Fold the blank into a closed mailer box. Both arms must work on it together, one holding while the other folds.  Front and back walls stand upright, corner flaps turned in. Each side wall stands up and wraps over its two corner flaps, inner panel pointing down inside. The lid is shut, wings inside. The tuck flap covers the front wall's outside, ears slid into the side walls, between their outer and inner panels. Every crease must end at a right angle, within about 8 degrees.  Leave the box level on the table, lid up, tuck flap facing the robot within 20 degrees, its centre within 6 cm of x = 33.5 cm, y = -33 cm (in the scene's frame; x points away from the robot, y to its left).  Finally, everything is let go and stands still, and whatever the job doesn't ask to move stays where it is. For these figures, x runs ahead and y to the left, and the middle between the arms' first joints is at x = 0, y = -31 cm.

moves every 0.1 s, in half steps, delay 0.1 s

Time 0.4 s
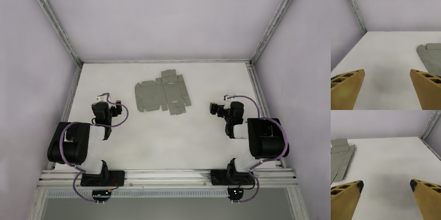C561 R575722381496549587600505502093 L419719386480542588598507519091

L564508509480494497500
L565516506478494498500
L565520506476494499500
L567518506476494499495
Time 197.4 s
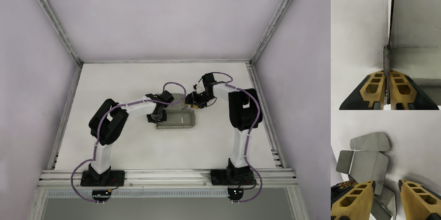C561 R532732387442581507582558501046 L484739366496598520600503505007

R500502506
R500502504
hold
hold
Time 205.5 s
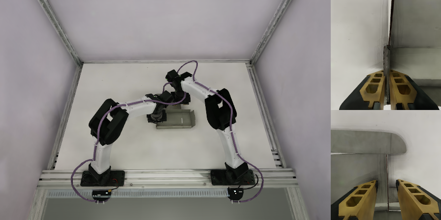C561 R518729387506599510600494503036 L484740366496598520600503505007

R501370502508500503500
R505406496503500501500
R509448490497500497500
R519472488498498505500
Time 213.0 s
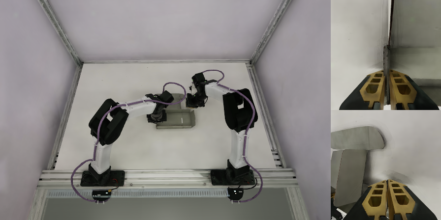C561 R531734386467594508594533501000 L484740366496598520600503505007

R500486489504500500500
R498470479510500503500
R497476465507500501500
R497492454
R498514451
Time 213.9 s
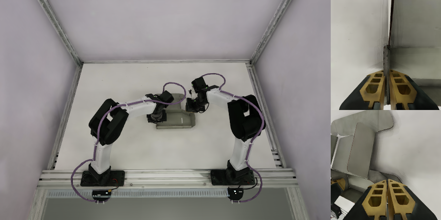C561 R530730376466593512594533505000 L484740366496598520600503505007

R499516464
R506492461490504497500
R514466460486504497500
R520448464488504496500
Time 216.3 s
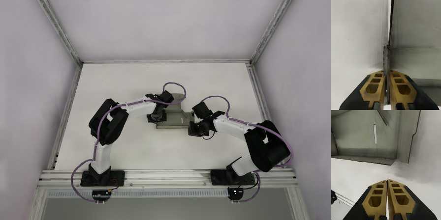C561 R531731343467594509594533503000 L484740366496598520600503505007

R498512529488500503500
R504520522485498500500
R509526516484498498500
R510528520484498498500
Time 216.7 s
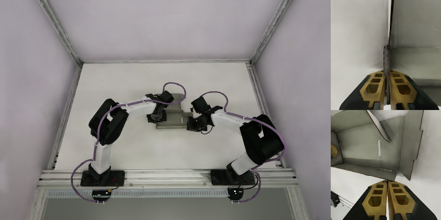C561 R529730350465593510594535503000 L484740366496598520600503505007

R510526520486498497500
R508526520486498497500
R507526519487498494500
R506528515487498494500
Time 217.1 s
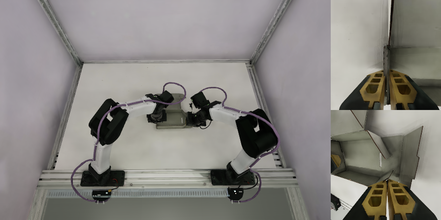C561 R529730356465593511594535503000 L484740366496598520600503505007

R507530512485500495500
R510530513485500495500
R510532515485500495500
R510496513490500497500
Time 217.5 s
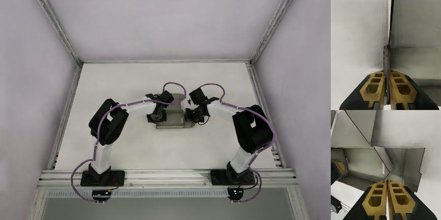C561 R527730362465593512594535504000 L484740366496598520600503505007

R509462512496500500500
R513450506494500500500
R516448502493500499500
R506470509500502494527
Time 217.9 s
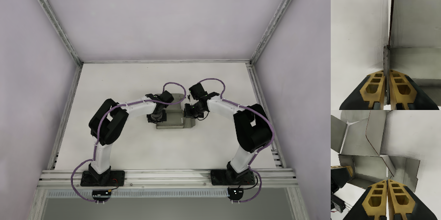C561 R526723366464592514593535504000 L484740366496598520600503505007

R496496510502504488527
R492516512506506487519
R494520507502506488500
R490524508502508488528
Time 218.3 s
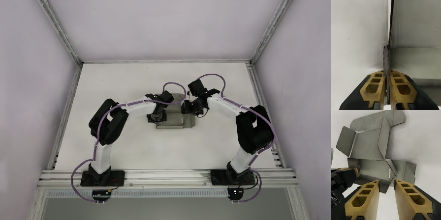C561 R525719368467593518594533506027 L484740366496598520600503505007

R488526509502508488528
R487526510502508488515
R493528505496506491500
R504532500491506493500
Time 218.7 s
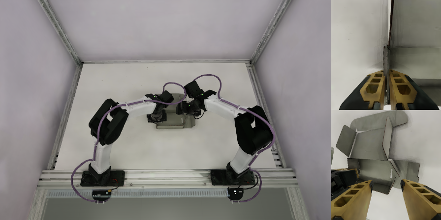C561 R522719367470593521596529506054 L484740366496598520600503505007

R510534494487506494500
R515538488484504493500
R515538488484504493500
R515536488484504493500
R515538488484504493500
R514538486484504493500
R514538486484504493500
R515536488484504493500
R515536488484504493500
R515538488484504493500
R515536488484504493500
R513536489484502493500
R515536488484504493500
R513536489484504493500
R513536489484502493500
R513536489484504493500
R513536489484504493500
R513536489485504495500
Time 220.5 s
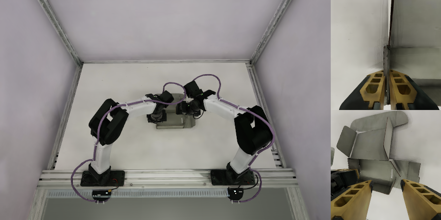C561 R522719367471593521596529505054 L484740366496598520600503505007

R513536489485504495500
R513536489485504495500
R513536489485502495500
R513536489485502495500
R510532487487502494500
R511528489487502494500
R511528489489502494500
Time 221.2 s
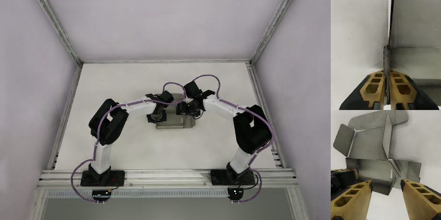C561 R522720367472594520596528505054 L484740366496598520600503505007

R511526489490502496500
R509526490490502496500
R509526490490502496500
R509526490490502496500
R509526490490502496500
R509526490490502496500
R509526490490502496500
R509522490490502496500
R508516493492502497500
R505506496
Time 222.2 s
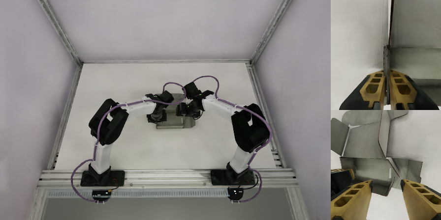C561 R523723366474595517596526504054 L484740366496598520600503505007

R504502499
R504502499
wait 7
L500500500500500500518
L500500500500500500518
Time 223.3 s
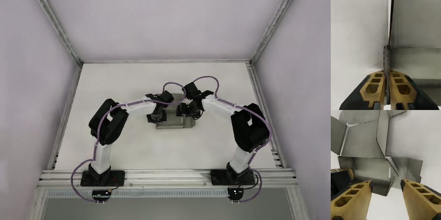C561 R523723366474595516597526503054 L484740366496598520600503505010

L500500500500500500510
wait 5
L496474500499500503500
L490448497497500503500
L492434501
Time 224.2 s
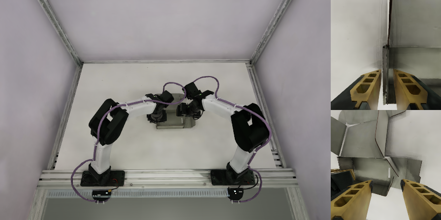C561 R523723366474595516597526503054 L484739366496598519600503505023

L491428499
L488428496499500503505
L486424497499500503505
L486420497
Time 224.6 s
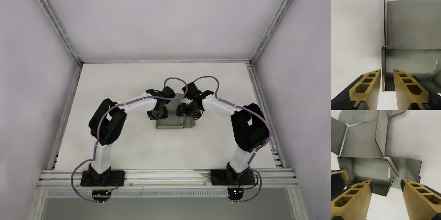C561 R523723366474595516597526503054 L485733367495598518600504505026

L487418499
L488452503491502499500
L490488508483502500500
L488500518483502500507
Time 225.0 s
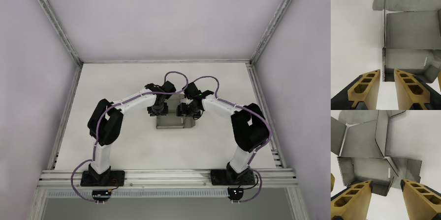C561 R523723366474595516597526503054 L486725369496598518600503506028

L487510522482502503507
L485506521483504505507
L488496524486504503500
L489492526488504503505
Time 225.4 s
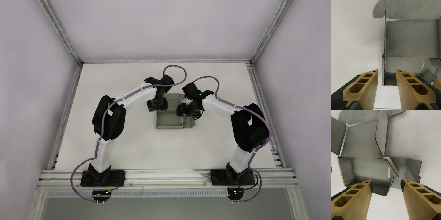C561 R523723366474595516597526503054 L486725374497599513600502507036

L486494525486504503500
L485498523484504504505
L483500522484504504500
L484500519483504505505
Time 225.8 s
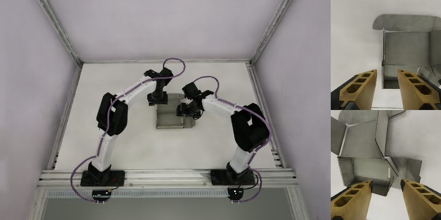C561 R523723366474595516597526503054 L486723382498599511600501507042

L484500519483504505500
L484500519483504505505
L483502516483504505500
L486506514493504503500
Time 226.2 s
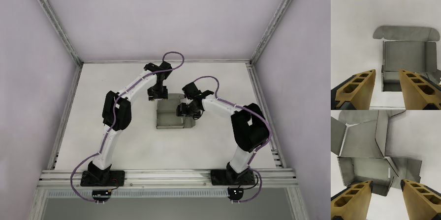C561 R523723366474595516597526503054 L486722389499600508600500507047

L492512512502504499500
L492522501
L493530499
L496534501
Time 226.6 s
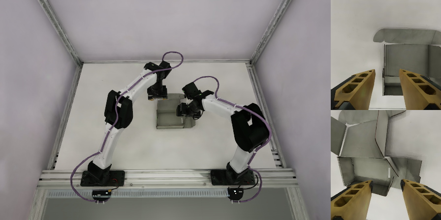C561 R523723366474595516597526503054 L485726390498600506600501506048

L497538503504502499500
L498522505
L499518507504502499500
L498522505
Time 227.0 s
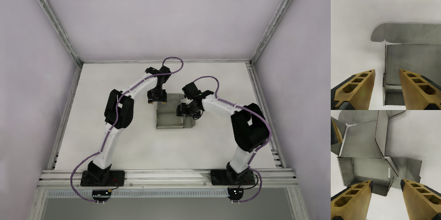C561 R523723366474595516597526503054 L485733389498600505600502506048

L493530499498502501500
L492530497
L492520490496502512466
L491518484494502522466
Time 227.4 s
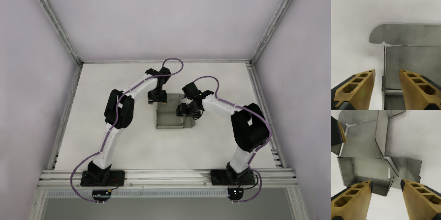C561 R523723366474595516597526503054 L485735390498600506600501506041

L490518480491502527482
L490506487495500519500
L492494490497500508500
L489490494
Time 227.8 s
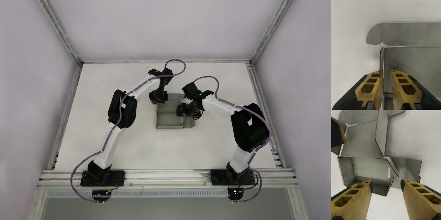C561 R523723366474595516597526503054 L486737390494600505600506504015

L487490494
L491490493
L491490493
L491490493
L491490493
L491490493
L491490493
L491490493
L491490493
L491490495
L491490495
L492492497
L493494499
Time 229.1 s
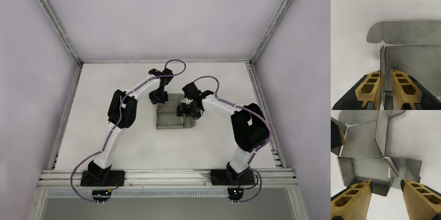C561 R523723366474595516597526503054 L485737389493600504600507504015

L493494499
L496494500
L495494498
L496494500
L494494500
L494494500
L496494500
L496494500
L496494500
L494494500
L496494500
L496494500
L496494500
L496494500
L496494500
L494494500
L494494500
L496494501
L496494500
L496494500
L494494500
L494494500
L496494500
L496494500
L496494500
L496494500
L496494500
L496494501
L494494502
L496494501
L496494501
L498494501
L496494501
L498494501
L498494501
L498494501
L496494501
L496494501
L498494501
L498494501
L498494501
L496494501
L498494501
L498494501
L498494501
L496494501501500502485
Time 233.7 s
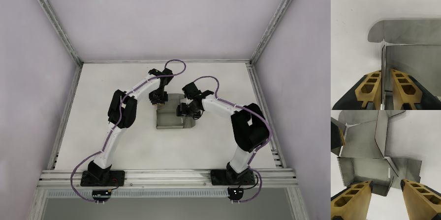C561 R523723366474595516597526503054 L485737389493600503600507505015

L496494501501500502485
L499494503
L499496503
L501496502
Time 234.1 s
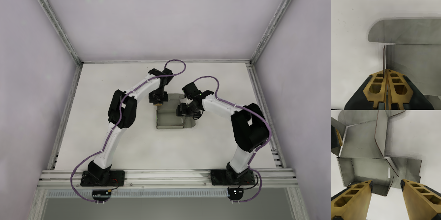C561 R523723366474595516597526503054 L484736388492600503600508504001

L501496504
L501496502
L500496504
L500496504
L500496504
L500496504
L501498504
L501498504
L501498504
L500498504
L500498504
L500498504
L501498504
L501498504
R507522491494500485500 L501498504
R514540481491500471500
R513540480491500471500
R507528491496498469500
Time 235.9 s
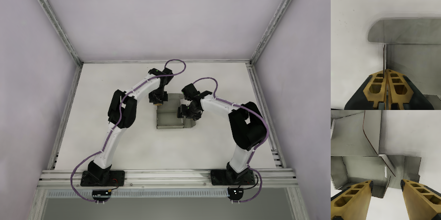C561 R525728364480597512598520501054 L484736389492600503600508504001

R497516503505498470500
R494516513510498466500
R497520510510498466500
R501512508509500473500
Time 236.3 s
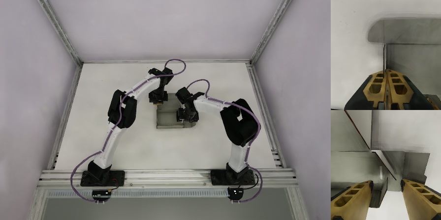C561 R524733363494599510600506503054 L484736389492600503600508505001

R497502510508502482488
R489492511509502490488
R485488510508500493493
R480484514510500498500
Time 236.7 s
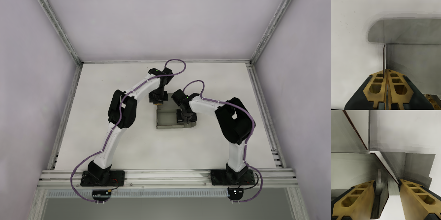C561 R524735363502599512600498503043 L484736389492600503600508505001

R478482520512500502500
R481484518510500503500
R483484517510500503500
R483484517510500503500
R483484517510500503500
R483484517510500503500
R483484517510500503500
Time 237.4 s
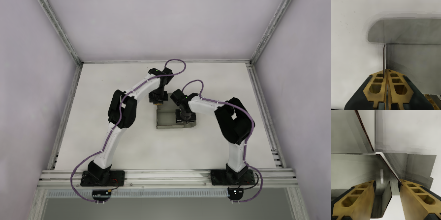C561 R523735364501599513600498503043 L484736389492600503600508505001

R484486515509500501500
R488490509507500501500
R495496504
R497496503
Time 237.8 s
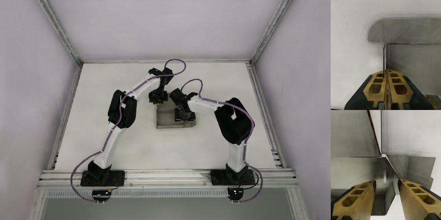C561 R522733365501599515600499503043 L484736389491600504600508505001

R498496505
R498496505
R498496505
R498496505
R498496505
R497496503
R497498503
R497498503
R497498503
R497498503503500501464
R497498503503500501464
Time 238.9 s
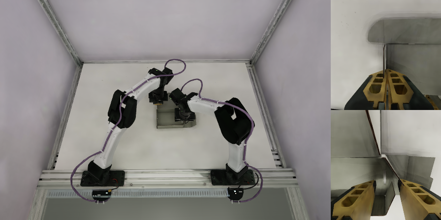C561 R522733365501599515600498503034 L484736389491600504599509505001

R496498501503498501482
R496498501 L505500496
R496498501 L505500496
L505500496
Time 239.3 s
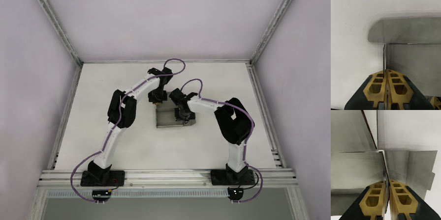C561 R521733365501599516600498503005 L483736390490599504599509506001

L505502496
L505500496
L505500496
L505502496
L505502496
L505500496
L504500494
L504500494
L504502494
L504502494
L504502494
L504502494
